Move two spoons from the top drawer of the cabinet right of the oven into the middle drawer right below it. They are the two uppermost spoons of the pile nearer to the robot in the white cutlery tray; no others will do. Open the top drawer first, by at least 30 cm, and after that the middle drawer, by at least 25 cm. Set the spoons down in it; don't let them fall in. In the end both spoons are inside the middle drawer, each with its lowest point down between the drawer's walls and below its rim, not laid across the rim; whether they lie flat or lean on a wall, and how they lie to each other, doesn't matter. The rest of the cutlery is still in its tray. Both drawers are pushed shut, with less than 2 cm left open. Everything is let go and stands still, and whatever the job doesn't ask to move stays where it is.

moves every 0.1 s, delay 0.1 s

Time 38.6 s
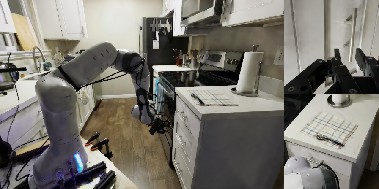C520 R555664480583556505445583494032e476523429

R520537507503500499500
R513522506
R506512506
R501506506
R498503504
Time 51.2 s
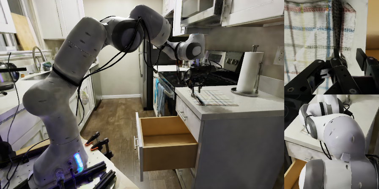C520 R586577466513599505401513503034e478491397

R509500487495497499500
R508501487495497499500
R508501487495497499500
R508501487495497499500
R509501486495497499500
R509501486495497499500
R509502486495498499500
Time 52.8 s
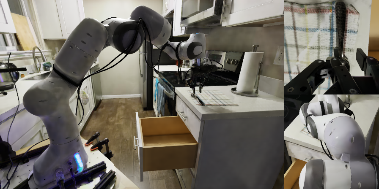C520 R588577464514599502401514502034e479492397

R503501496
hold
hold
hold
hold
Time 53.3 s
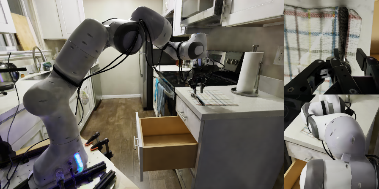C520 R588577463513599501401513501034e479493397

hold
hold
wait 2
R501507503500500500492
R503514507500499500492
R505521509500499500494
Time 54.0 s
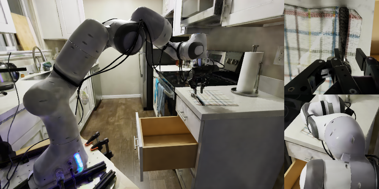C520 R588578464513599501401513500026e480494398

R507525510
R508524508
R508522507
R509518505
R508515504502500497500
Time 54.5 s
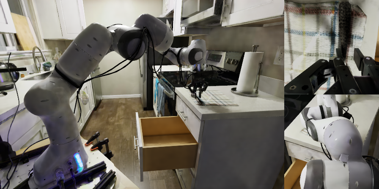C520 R589587465511599499401511499026e482498400

R507509504502501497500
R506504503502501498500
R504501503
R504499503
R503500503501501498474
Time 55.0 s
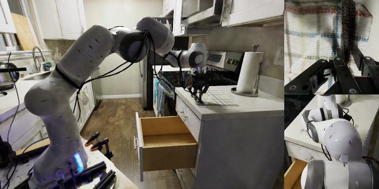C520 R590589466512599500401512499026e483500400

R503500503501501498474
R503500503501501498476
R503500503501501498486
R503500502502501498491
R503500502502501498491
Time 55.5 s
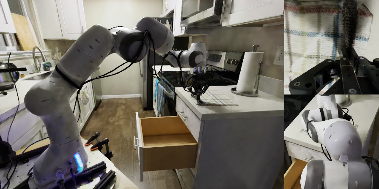C520 R590589466513599500401513498009e483500400

R502500502501501499491
R502501502
R501501502
R501500502
R501500501
R500492501
R500484501
R487473502
R474465501
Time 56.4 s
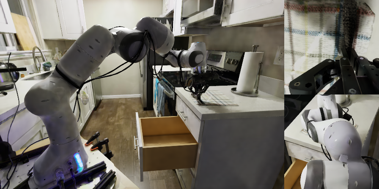C520 R591587466514599500401514498009e482498400

R444471501500500503491
R416482501500500505491
R394494499500501507491
R385502496501502506491
R386516493501502506491
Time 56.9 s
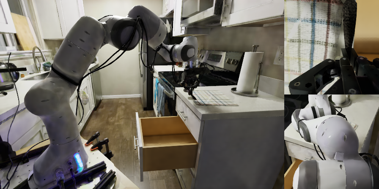C520 R571581471510600500401510495009e473487399

R389528490501502505491
R408550490500503504491
R426568491501503503491
R451582494501504502491
R471590498501503501491
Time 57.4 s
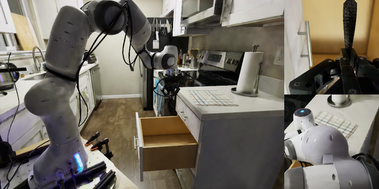C520 R541600471503600499400503494009e465480398

R486594501
R494597506501502501491
R496598508502502501491
R499597511502503501491
R503596511502503500491
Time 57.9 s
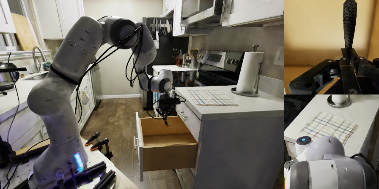C520 R537635470501600499400501493009e476494405

R505595511502503499491
R507596510502503499491
R507596510502503499491
R508593510502503498491
R509591510502503498491
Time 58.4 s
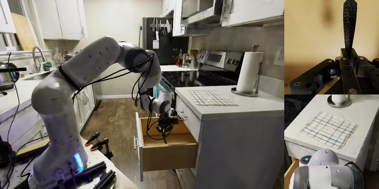C520 R537671470500600498400500493009e485518413

R508577510502503498491
R508565511502503498491
R509546511502503498491
R509531510503503498491
R508520509503503498491
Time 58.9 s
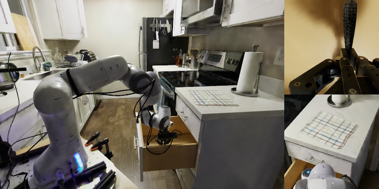C520 R537695471500600498400500494009e488540417

R506514507502503498491
R504512506502502499491
R502512506
R501508505
R501505504
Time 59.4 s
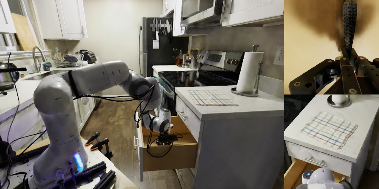C520 R539700472501600498400501494009e487547418

R500501504
R500499503
R499499503
R499499503
R499499503
R498499503
R498499502
R498499502
R498499502
R498499502
R498499502
R498499502
R498499502
R498499502
R498499502
R498499502
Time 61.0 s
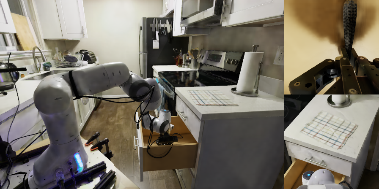C520 R539700473502600499400502495009e487548418

R497499501
R497499501
R498499500
R498499500
R498500500
R498500500
R498500500
R498500500501501500517
R498499500501501500517
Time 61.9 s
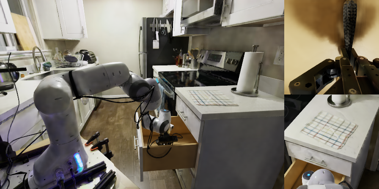C520 R539700473502600499400502495009e487548418

R498500499500501500517
R497500498500501501508
R497500498
R497500498
R497500498
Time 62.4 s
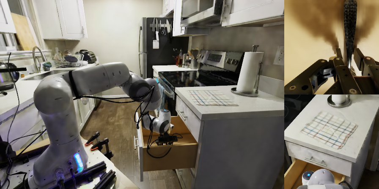C520 R540700473502600500400502496026e487548418

R497500498
R497500498
R497500498
R498499498
R499490499
R500480499
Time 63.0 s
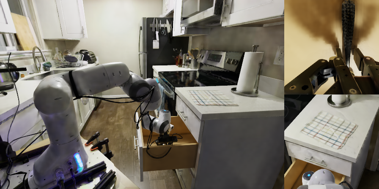C520 R539701473502600500400502496026e487546418

R500461499
R500443498
R498422497
R496408495
R490399491493499500500
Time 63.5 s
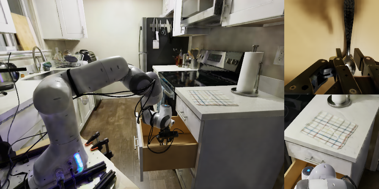C520 R541685476503600503400503497026e487534417

R484396487488499501500
R477395485481499501474
R473395486476500500474
R464404487474499496477
R458414488474498492486
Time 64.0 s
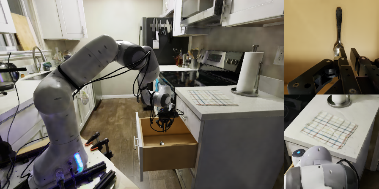C520 R536650475502599484400501495004e478508418

R455435487480495482500
R454453485486492474500
R450468484490490469500
R445476485494489468500
R442481488496488468500
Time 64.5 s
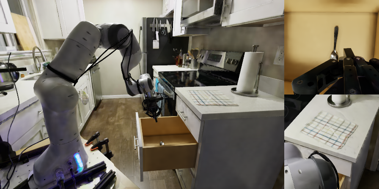C520 R519635473533589467406528483000e458491425

R442482491497487468500
R445486495507490470500
R450488497516493472500
R455490498523495474500
R457492499526495476500
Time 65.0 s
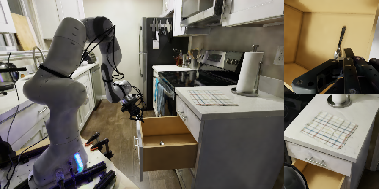C520 R496636472566573481425562476000e438486431

R463497501527495477500
R467501504528495476500
R476516506521497482500
R482532508514498487500
R494545510508499492500
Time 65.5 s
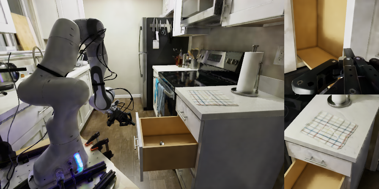C520 R481640469581559503442581493000e427489437

R504552512505499494500
R510546515503499496500
R512539516502499496500
R510524516502499496500
R509511516502499497500
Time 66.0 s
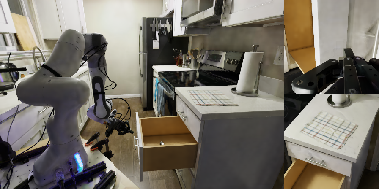C520 R480656468582557505443582495000e426501446

R508503515502499497500
R507498514502499497500
R507496513502499497500
R507496512501499497500
R507496511501499497500
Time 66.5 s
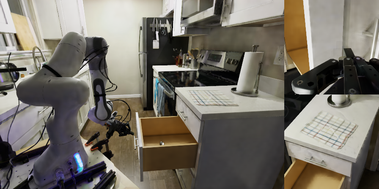C520 R481658469582557505444582495000e426504448

R507496511501499497500
R507496511501499497500
R507496511501499497500
R507496511501499497500
R505497510
R503499507
R502501503
R501501501
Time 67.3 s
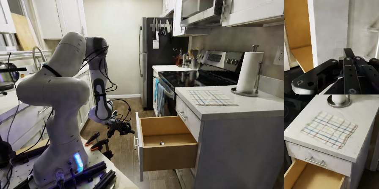C520 R482657472584555506445584497000e426505448

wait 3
R506500502
R511501502
R516501501
R519501501
R524500500
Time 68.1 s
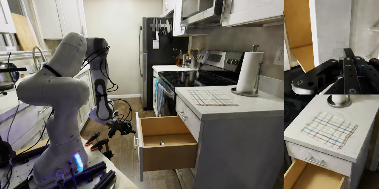C520 R485657473584554507446584497000e428505448

R528500501
R535501502
R546501502
R562501503
R574501504
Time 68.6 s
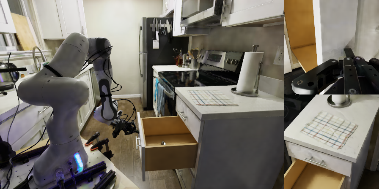C520 R494657473584554508446584497000e433506448

R586501504
R593501505
R596501505
R597501505
R595501505
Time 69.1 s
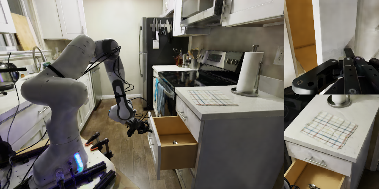C520 R522657476584555507445584497000e446510445

R593501505
R591501506
R590502506
R585503507
R580503507
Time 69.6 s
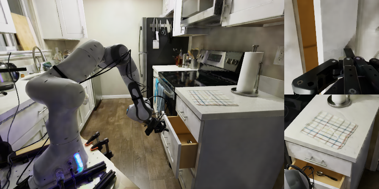C520 R552656477584554506446584498000e460518441

R570503507
R561504507
R548504507
R538505508
R526505508
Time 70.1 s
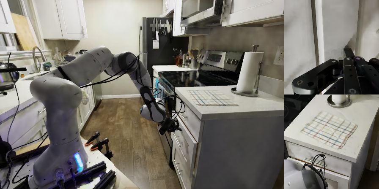C520 R574656478584553506447585497000e469526437

R517505507
R509505507
R504504506
R505501505
R505500504
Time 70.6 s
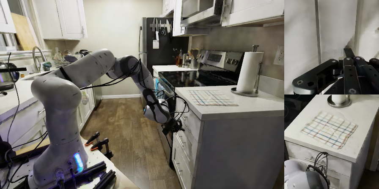C520 R577657479584554506447584497000e471530436

R496499503
R488497503
R472494501
R455490500
R438481497500500501540
R427471495500501500540
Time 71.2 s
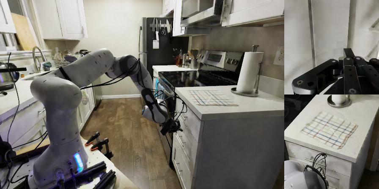C520 R570658480584554507446584495002e468527438

R428466493500501500540
R432464491500501501540
R445468488501501501540
R457473486501502501540
R471480487501502501540
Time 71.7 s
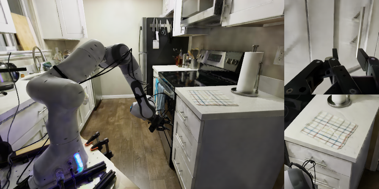C520 R550651480584554507446584495047e459515441

R481485489500502501540
R487489492501502500532
R490490494501502500523
R491492496501501500514
R491492497501501500505
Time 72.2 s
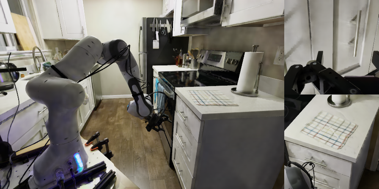C520 R548649478584554507446584495088e457511440

R492492497
R492492498
R491492498
R491492498
R491492498
R492492498
R492492497
R493492498
R494493498
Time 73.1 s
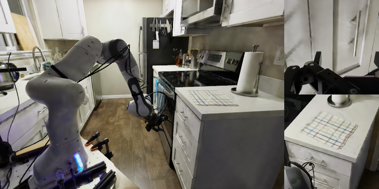C520 R547649478584554507446584495088e457510440

R494494498
R494495498
R494495498
R495495499
R495495499
R495495499
R496496499
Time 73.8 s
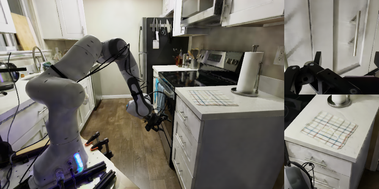C520 R546648478584554507446584495088e456509440

R497496499
R497497499
R497497499
R497497499
R497497499
R497497499
R497497499
R498498499
R499498499
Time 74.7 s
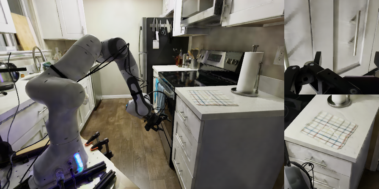C520 R546647477584554507446584496088e456508440

hold
hold
hold
hold
hold
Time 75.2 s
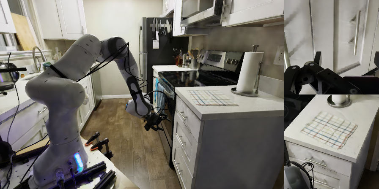C520 R545647477584554507446584496088e456508440

done
